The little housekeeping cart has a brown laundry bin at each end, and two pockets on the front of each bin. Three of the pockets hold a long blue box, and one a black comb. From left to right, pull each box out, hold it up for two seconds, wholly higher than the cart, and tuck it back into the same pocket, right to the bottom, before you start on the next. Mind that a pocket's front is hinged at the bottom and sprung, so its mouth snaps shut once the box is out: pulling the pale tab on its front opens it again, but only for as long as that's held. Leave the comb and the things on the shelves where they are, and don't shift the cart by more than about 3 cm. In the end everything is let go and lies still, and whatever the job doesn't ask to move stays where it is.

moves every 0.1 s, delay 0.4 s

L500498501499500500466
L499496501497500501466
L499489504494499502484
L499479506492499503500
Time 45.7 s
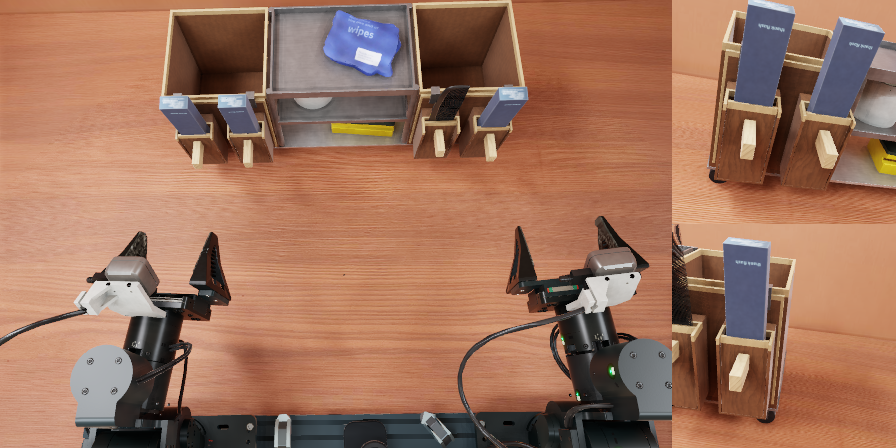C571 R567642300490503599599491510094 L450643299510509599597479492094

L497469513490498505500
L496468519488498507500
L496470527487498508500
L496472531487498509500
L496477537487499510500
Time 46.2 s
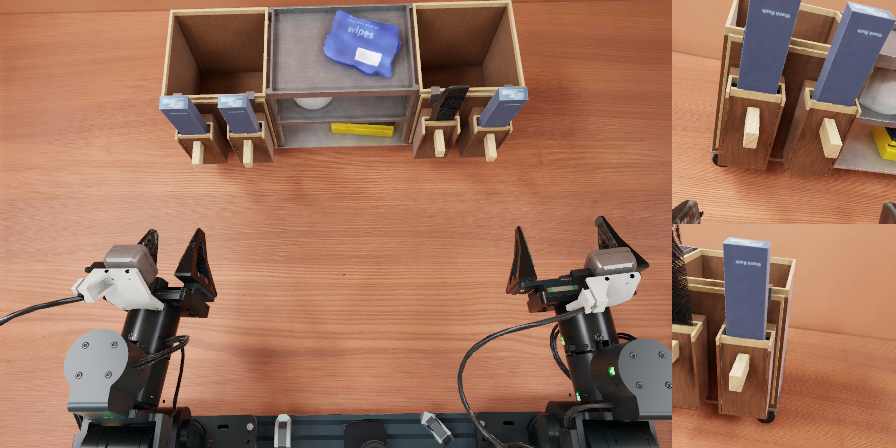C571 R567642300490503599599491510094 L450642300509519598598478495061

L496480541487499510500
L497487544488499510500
L498490545489500510500
L498494540491500509500
L498496536492500508500
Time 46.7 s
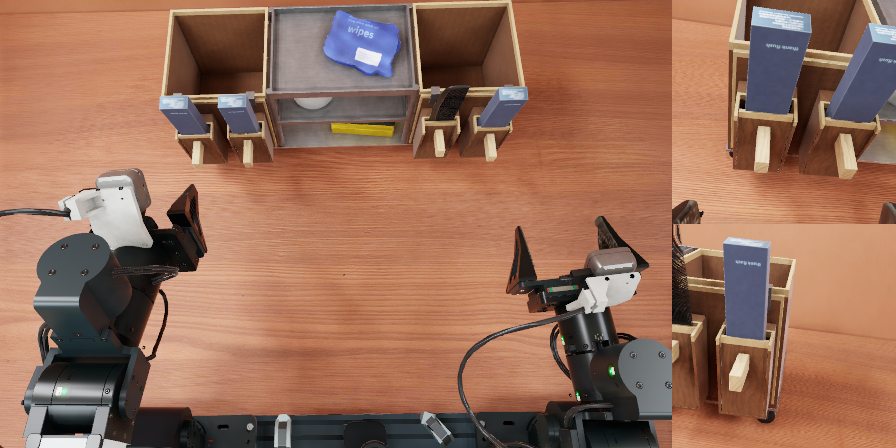C571 R567642300490503599599491510094 L449634313505544589599486501061

L499493526496500507500
L499493519499500505500
L499492511501500504500
L500492507501500503500
L500491506502500503500
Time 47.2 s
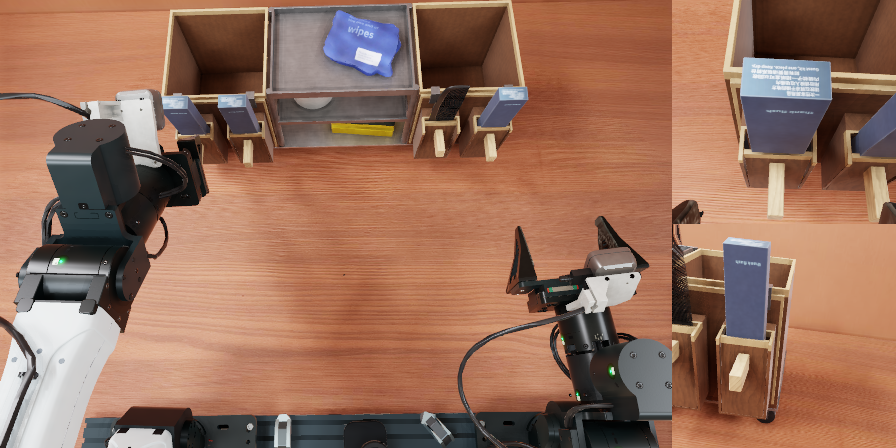C571 R567642300490503599599491510094 L449636327502560580600494502061

L500491506502500503500
L500491505502500502500
L500491505
L500493504
L500497502
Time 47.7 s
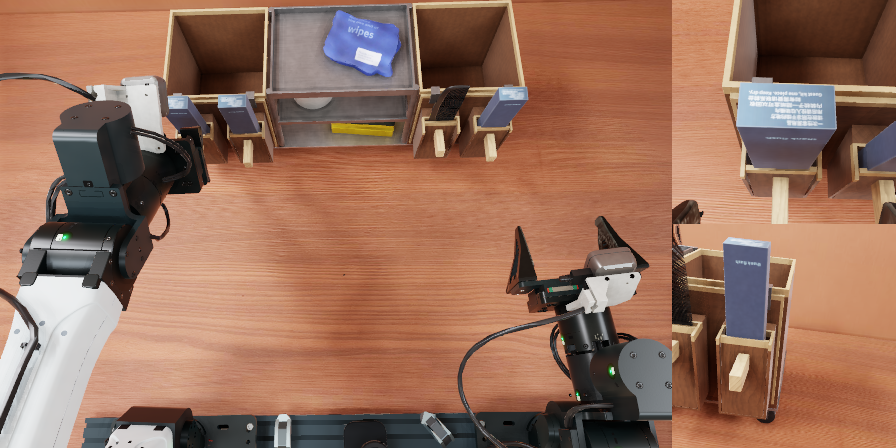C571 R567642300490503599599491510094 L449636330500561579600496502061

hold
hold
hold
R500496500 L500502511501500500500
R500491499502500500500 L500506522503500500500
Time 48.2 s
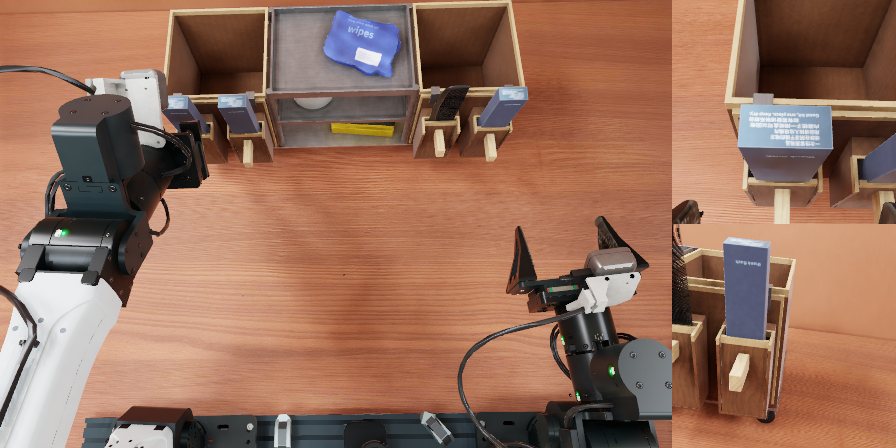C571 R567642300490503599599491510094 L449634331499560580600498502061

R500491499 L497513531
R500491499 L494520531501499500500
R500491499 L497519523499499500500
R500491499 L501515514498500500500
R497491500501499500460 L500506507
R494491501500499500460 L498499504
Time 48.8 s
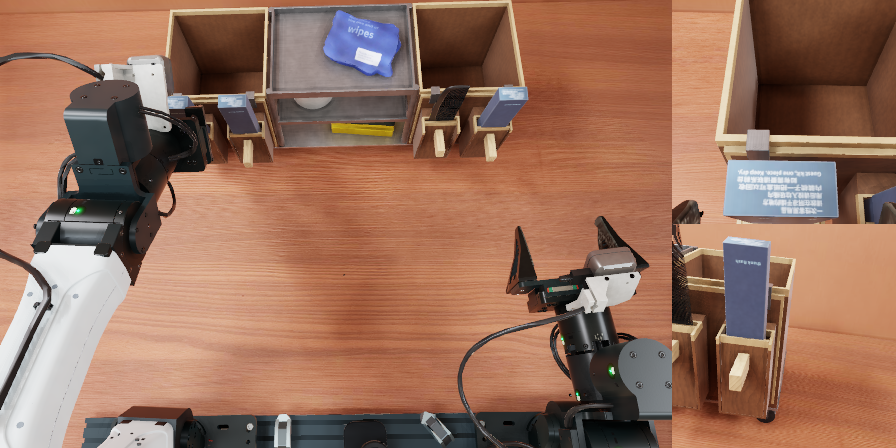C571 R567643300490503599599491510094 L449637339499558582600498502061

R487480504500497500461 L498497502
R483468507501497501479 L498497502
R477453513502498501490 L498497502
R473447518502499501500 L498498502
R470448523501501502500 L498499501501500500460
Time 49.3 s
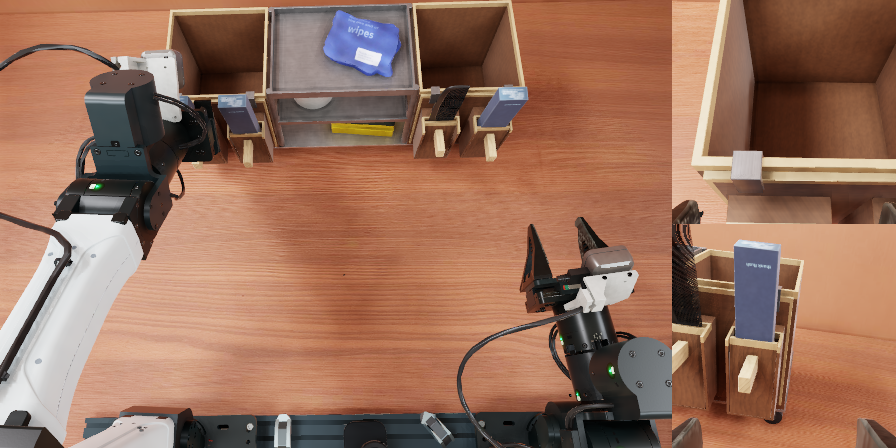C571 R564642300486504599599491514044 L449643343499560580600499502061

R469451527501503503500 L498500501500500500460
R465456529501504503500 L499500500500500500460
R461460530501505503500 L501500500500500499467
R456466530502506503500 L500491496500500499467
R454470530502506504500 L500482492501500499467
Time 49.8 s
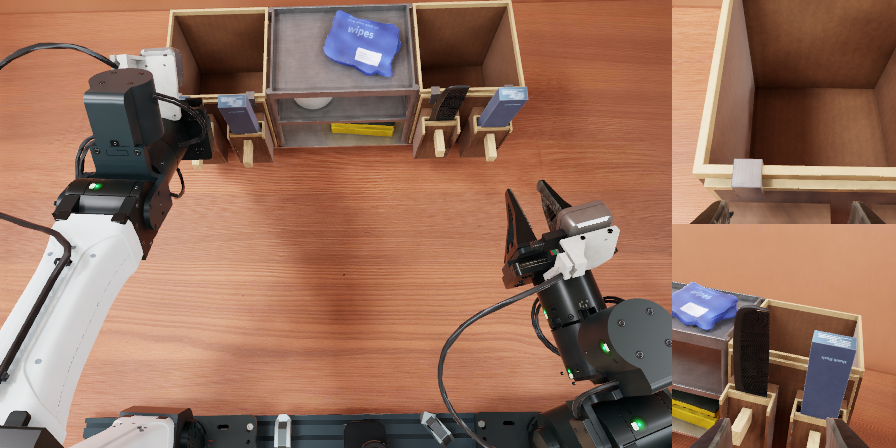C571 R548622308476504597596490525034 L449642344499559581600499502034

R450479528501506504500 L502470491501501499490
R448483525501506504500 L504457491503502498490
R443489522502506504500 L504446491504502498490
R442495520501507504500 L503443490503502498490
R441504516500507503500 L503438489503502498490
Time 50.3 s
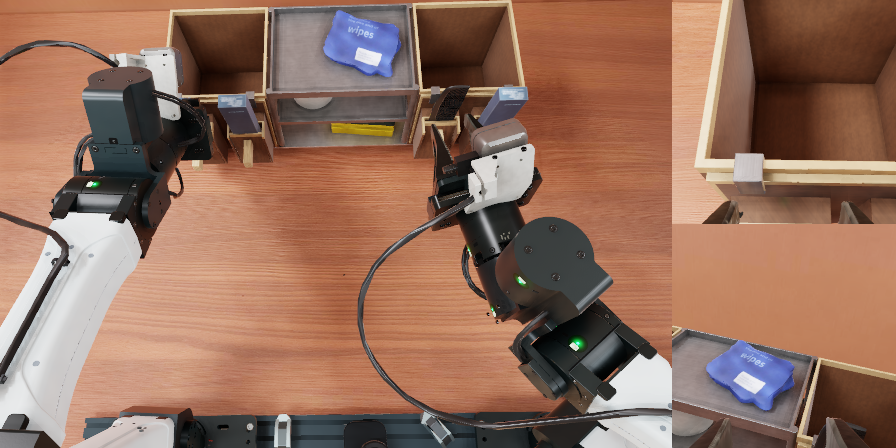C571 R525611320474505597596490526034 L449640342499561579600499502034

R441508514501507504500 L502435488503502498490
R441515509501507504500 L502441488502502498490
R441521506501507504500 L502448489500502498490
R443528502500507504500 L499458493501500499490
R444533500500507503500 L496467498503499500490
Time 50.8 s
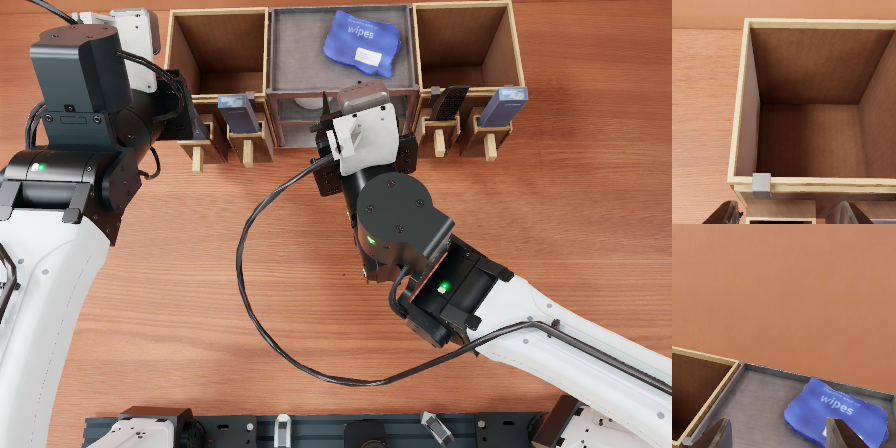C571 R499611328476503597597491525034 L449621340499561579600499502034

R448538496500507504500 L496485500
R450543493500507504500 L497497499
R455547489500507503500 L497503499
R459550488500507503500 L497504498
R469545488500507503500 L497503498
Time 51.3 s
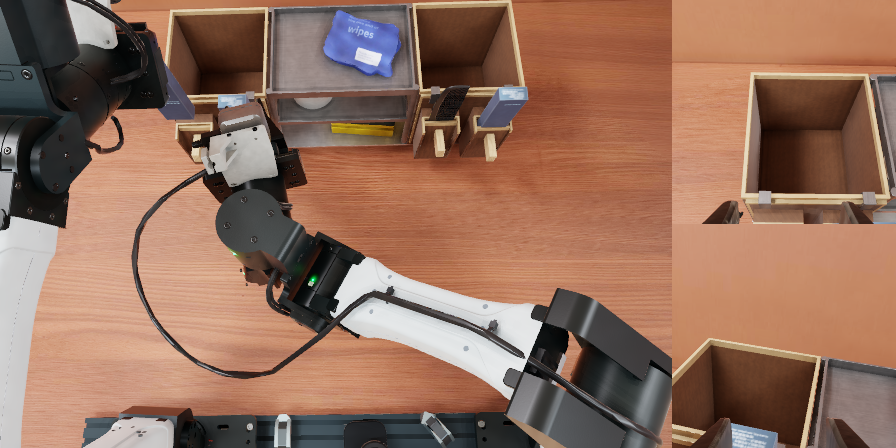C571 R471623329479502598597493521034 L449601337500558581600498501034

R476540489500506503500 L497503498
R487526492501505503500 L498501498
R492517494501504503500
R497509497500504502500
R499505499500503502500
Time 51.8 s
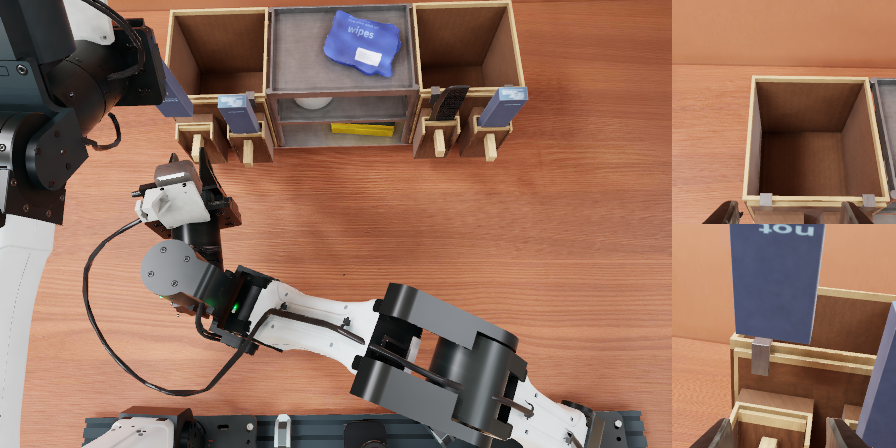C571 R450645324483502599598494517034 L449601337500559581600498501034

R500503499
R500505499
R500505499
R499505499
R499505499
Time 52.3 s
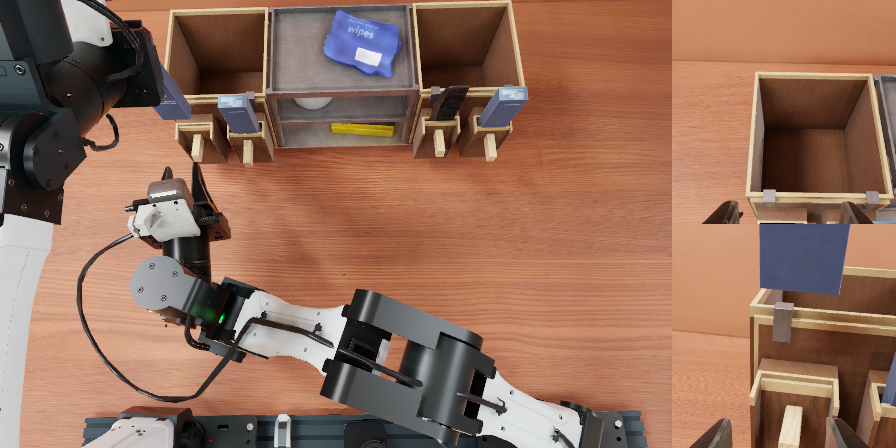C571 R449648323486501599599496514034 L448601337500559581600498502034

R499503498
hold
hold
hold
hold
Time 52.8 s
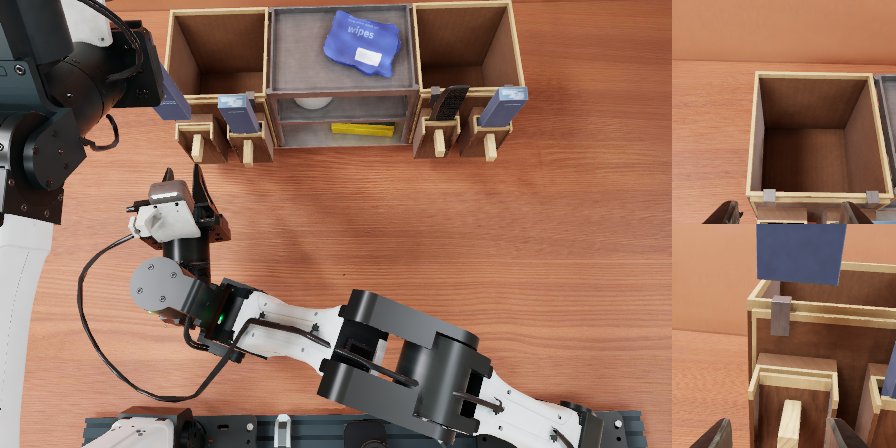C571 R448649322487501599599496513034 L448601337500559581600498502034

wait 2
R502508508499502499500
R503516515499504499500
R504527525498506499500
R505536533497508499500
R507532538497508500500
R508524537497508501500
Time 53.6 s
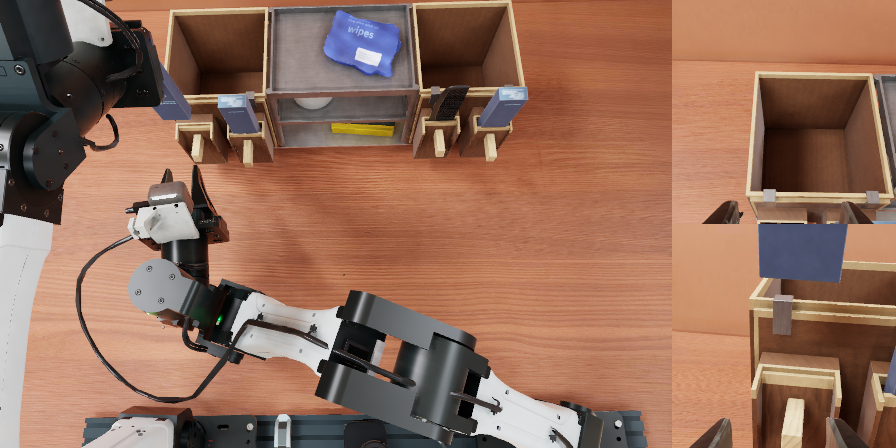C571 R447650323487500599599498513034 L448601337500559581600498502034

R504510526498505502500
R501501516500503503500
R501499508500502503500
R502502506
R504504505
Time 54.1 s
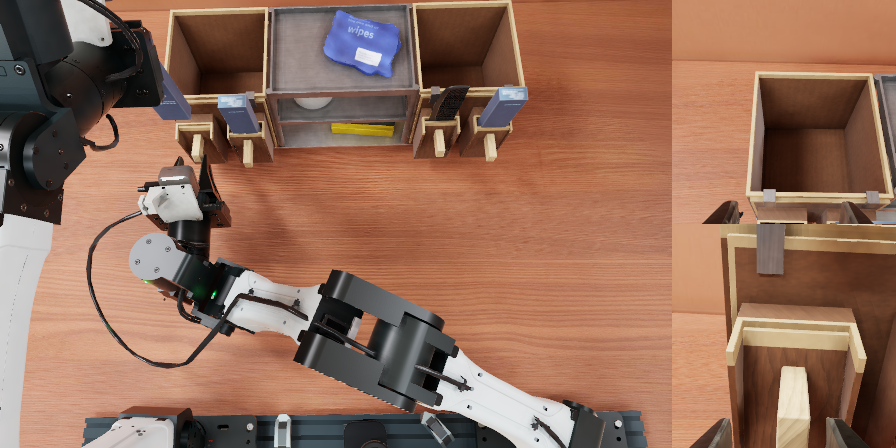C571 R447662334496504600600497504034 L448601337500559581600498502034

R504505505
R505505505
R505505505
R504503504500501498475 L500500500
R504503504500501498475 L500501500
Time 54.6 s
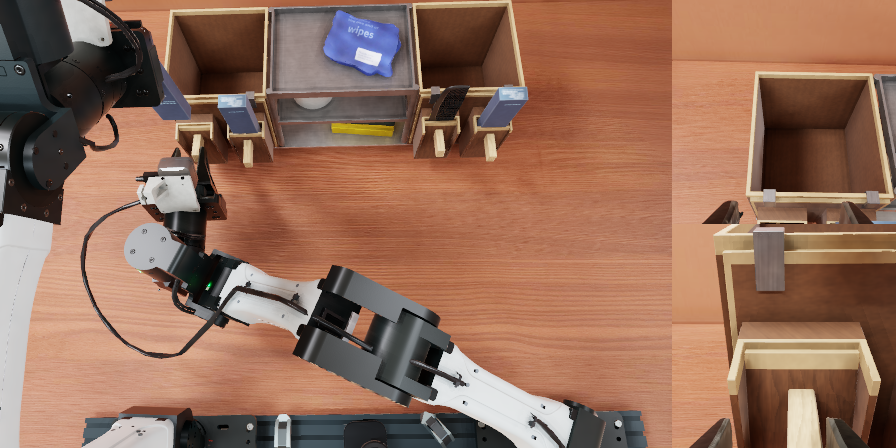C571 R446660335496503600600501504034 L448601337500559581600498502034

R502502502500500498489 L500506499
R498502501 L500511497501500500490
R497500492500497500500 L504522498
R496499484500496500500 L507536500499501500490
R496504477500496500500 L507544503496501499490
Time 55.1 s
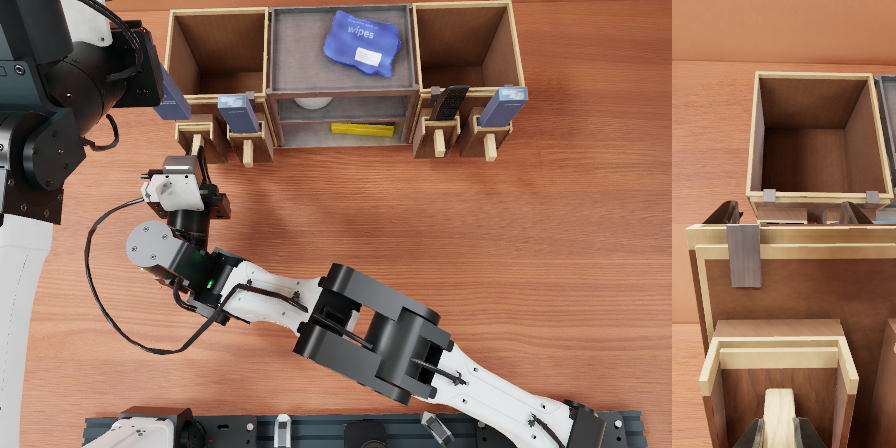C571 R448661336500503600600500500011 L448601337500559581600498502034

R499508473 L506547503495500498490
R499513475499499498500 L503538503496500499490
R499518479498501497500 L500530502496500500490
R499516483 L500520500497500500490
R499515483 L502516500
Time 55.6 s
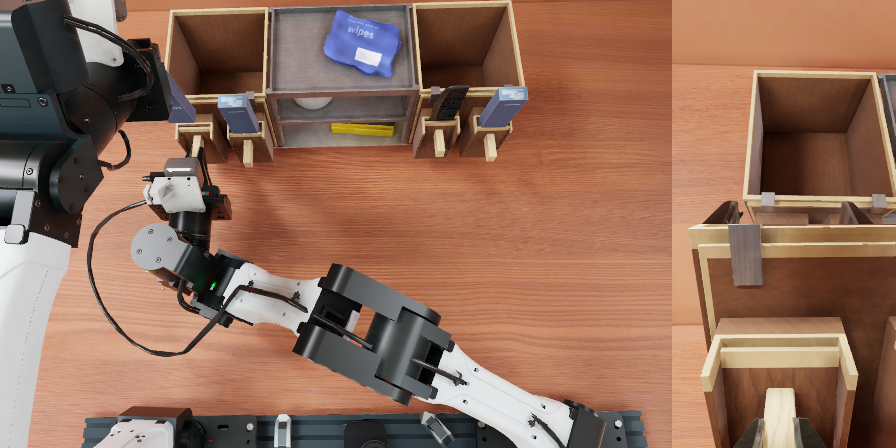C571 R448661335498502600600501502011 L448608338500556583600498502034

R499515484 L502515500
R499515484 L502514500
R499515484 L502514500
R499515484 L502514500
R499514485 L502511499
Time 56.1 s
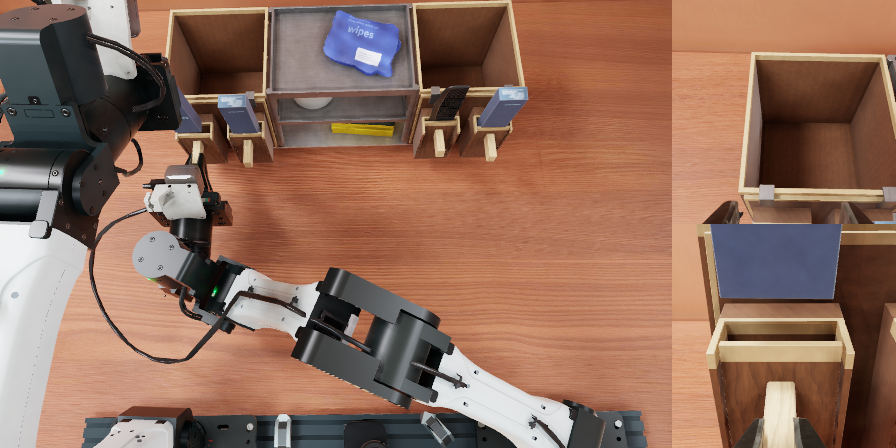C571 R448662334498502600600501502011 L448613338500557582600498502034

R499513488 L502507500
R499510493 L502504500
R499506497 L501502501
R499505499
R499504500
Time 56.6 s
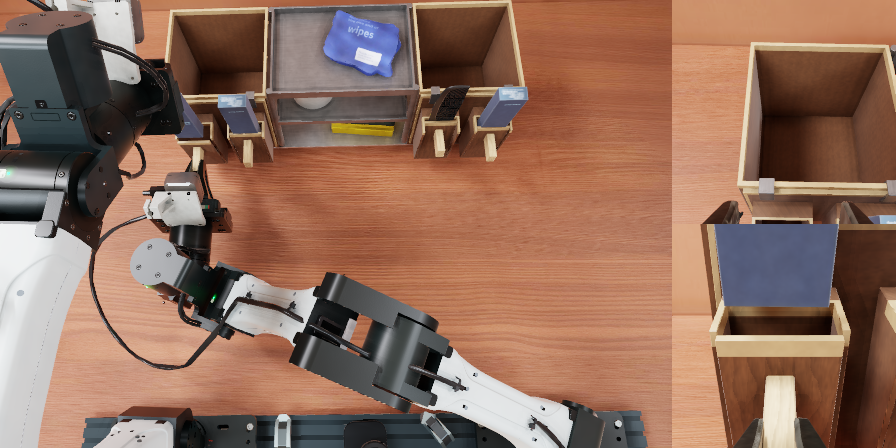C571 R449664330499503600600500501011 L448616338500559581600498502034

R499503501
R499502502
R499501502
R500501503
R500501502
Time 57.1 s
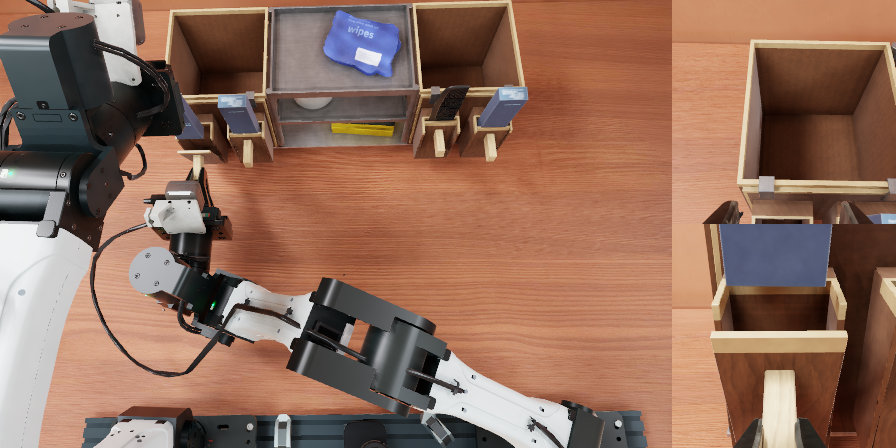C571 R449665329499503600600500501011 L448616338500559581600498502034

R500501502
R500501502
R500501502
R500501502
R500501502
R500501502 L500511504497500501490
R500501502 L500522508494500501490
R500501502 L500529510492500501490
R500501502 L500530509491500501490
R500501502 L504523503500500500490
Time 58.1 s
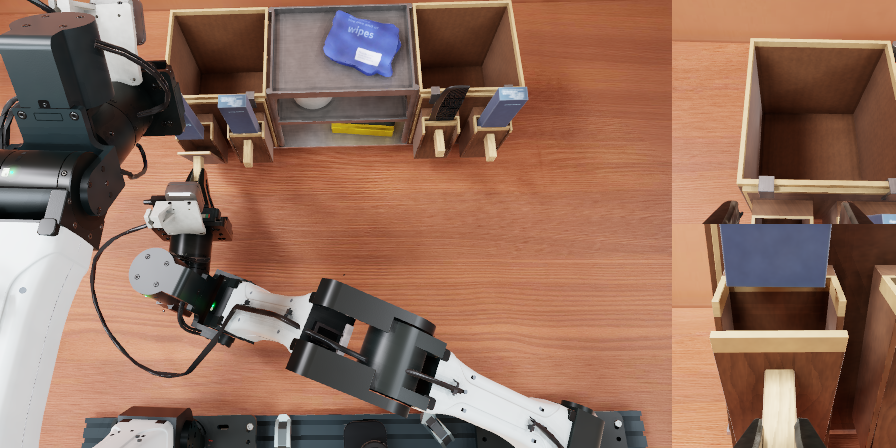C571 R449665329500503600600500500011 L448617338500559580600498502034

R500501502 L507517499509501500490
R500501502500499500523 L507529498506501500490
R500501502500499500523 L505536501501500499490
R501495500501499501512 L503538504
R500480497502500504500 L503539505
